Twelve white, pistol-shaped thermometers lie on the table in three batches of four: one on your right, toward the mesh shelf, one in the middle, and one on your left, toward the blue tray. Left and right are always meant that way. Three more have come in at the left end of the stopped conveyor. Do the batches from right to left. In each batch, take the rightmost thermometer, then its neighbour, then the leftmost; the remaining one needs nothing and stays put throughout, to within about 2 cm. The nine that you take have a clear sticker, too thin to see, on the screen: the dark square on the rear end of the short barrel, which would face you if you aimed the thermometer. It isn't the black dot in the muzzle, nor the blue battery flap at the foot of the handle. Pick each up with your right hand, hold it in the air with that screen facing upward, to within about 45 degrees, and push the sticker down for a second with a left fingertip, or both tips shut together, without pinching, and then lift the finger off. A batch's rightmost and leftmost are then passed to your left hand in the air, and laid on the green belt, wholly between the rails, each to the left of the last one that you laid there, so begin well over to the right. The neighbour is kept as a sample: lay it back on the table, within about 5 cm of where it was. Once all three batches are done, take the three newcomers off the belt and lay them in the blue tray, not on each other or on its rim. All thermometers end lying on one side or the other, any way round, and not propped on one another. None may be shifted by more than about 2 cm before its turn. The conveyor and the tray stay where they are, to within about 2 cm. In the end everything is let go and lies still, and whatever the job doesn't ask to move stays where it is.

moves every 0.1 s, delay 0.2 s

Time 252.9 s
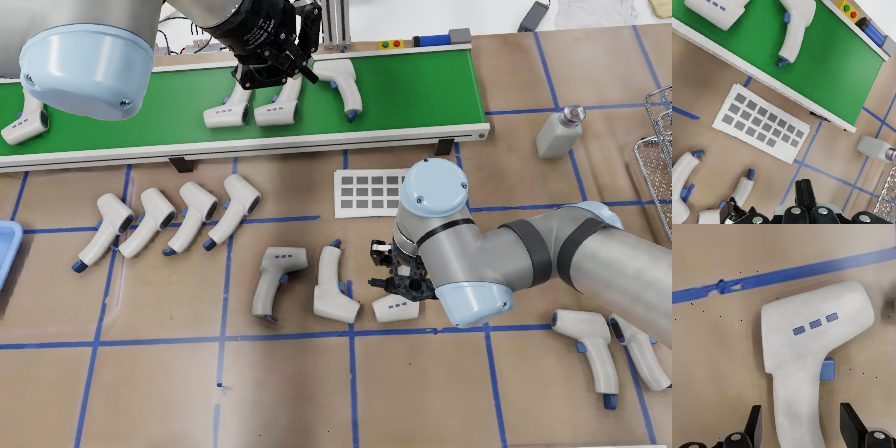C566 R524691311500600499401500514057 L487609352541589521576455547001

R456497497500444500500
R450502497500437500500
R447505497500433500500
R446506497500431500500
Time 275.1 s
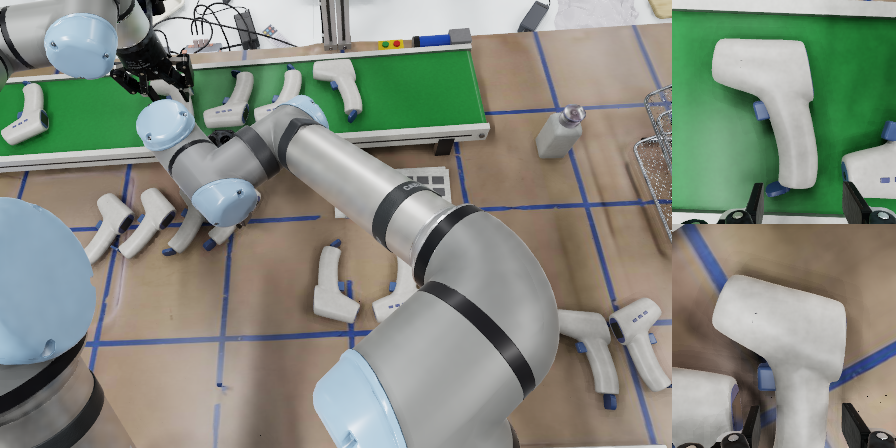C566 R436698343500600500589500454059 L412665393501600504600498509057

R501508499
R501506499
R501505500
R501504500
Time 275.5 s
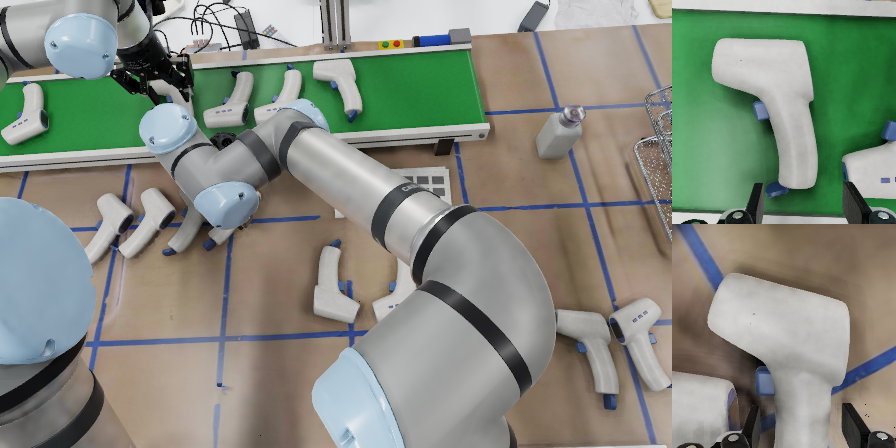C566 R436700343500600500589500454059 L412665393501600504600498509057

R501504500
R500503500
hold
hold
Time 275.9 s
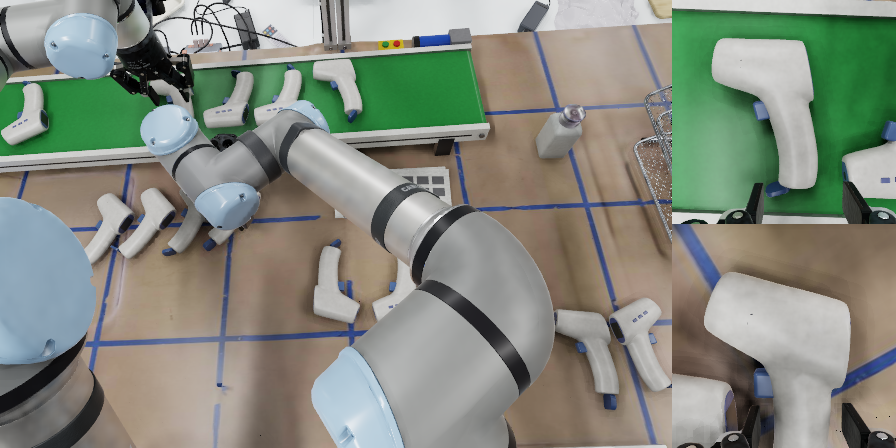C566 R436701343500600500589500454059 L412665393501600504600498509057

hold
hold
R500498500
hold
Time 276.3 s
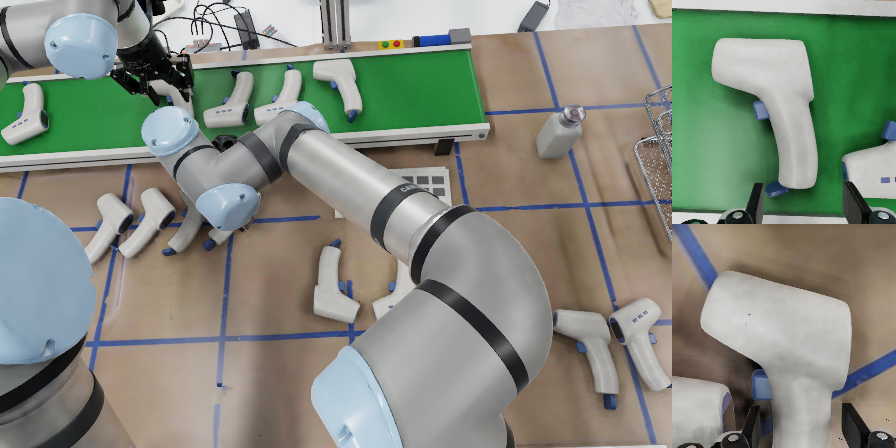C566 R436702343501600500589499454059 L412665393501600504600498509057

hold
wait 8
R500500500500500500460 L500499501501500500460
R500500500500500500460 L500499501501500500460
R500500500500500500460 L500499501501500500460
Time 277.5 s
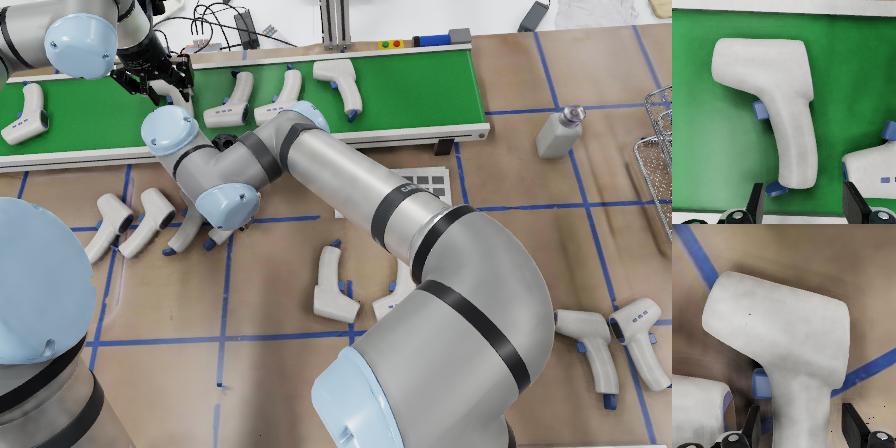C566 R436701343500600500589500454059 L412665393501600504600498509057

L500500500
R500496500500500500460 L500500500500500500460
R500492500500500500461 L500500499500500500474
R500476500500500500461 L502499498500502500484
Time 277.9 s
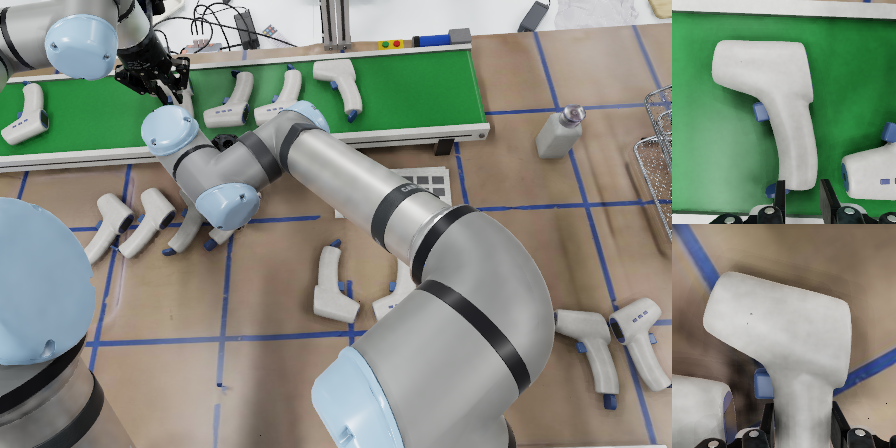C566 R436701343500600500589500454040 L412665393501600505600498509022

R500461500500500500461 L503497496500503500484
R503451500499503502490 L513491487501512499500
R507445498498506503490 L523485479502519499500
R521446495494518508490 L537476466504531498500
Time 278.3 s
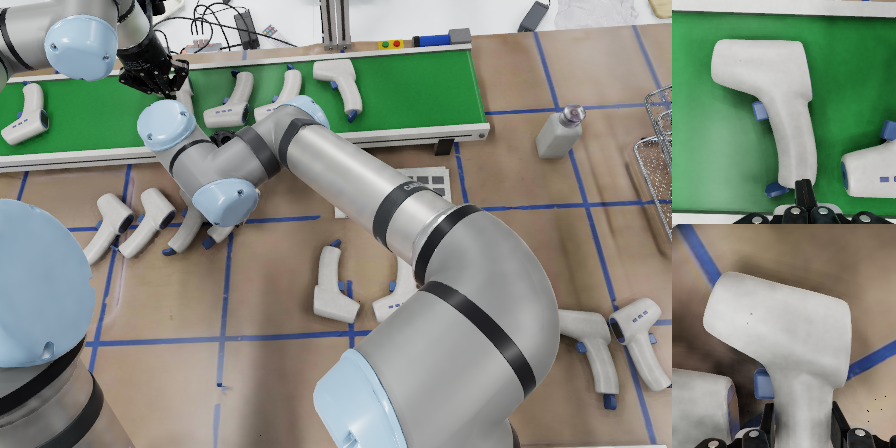C566 R436697343500600500589499454040 L412665392501600505600498507001

R533448492491528512490 L548469456505540497500
R548449487485541516490 L556463448506547497500
R558448485481549519490 L561460443507551497500
R565446483476555519490 L564459441509553498500
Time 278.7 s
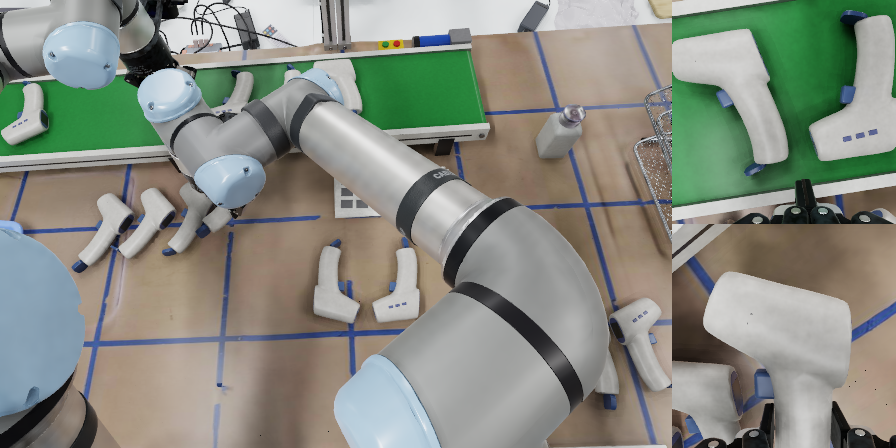C566 R441684342495600496582502443040 L420660385504600507599497485001

R569444481472557519490 L565459440510553498500
R571444481467558518490 L566459439511554499500
R572443480464557516490 L567459439512554499500
R573443480460556514490 L567459439513554500500
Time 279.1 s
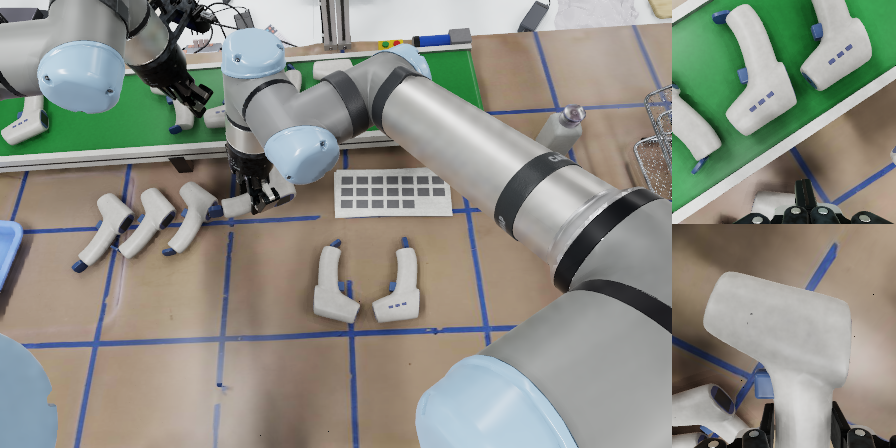C566 R456671339475596485550499413040 L435650372510599511583497444001

R573443480457554513490 L567460439513554500500
R573442481453551511490 L568460439514553501500
R572442481450549509490 L568461439515553502500
R572442481447546507490 L569462439516553502500
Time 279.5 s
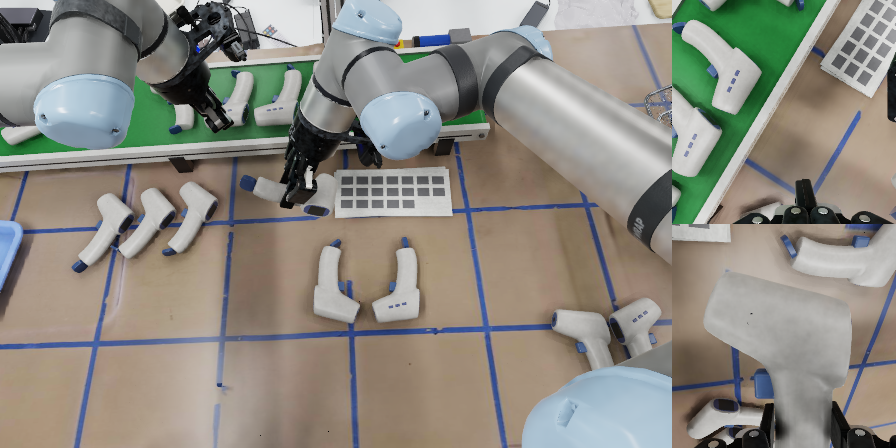C566 R473657334453584472507473404040 L451640357517597515550505414001

R572442482445543506490 L569462439517553503500
R566446483448538505490 L570464439517553503500
R561450485451532504490 L571465439518552503500
R546462489462524503490 L572467440519552504500
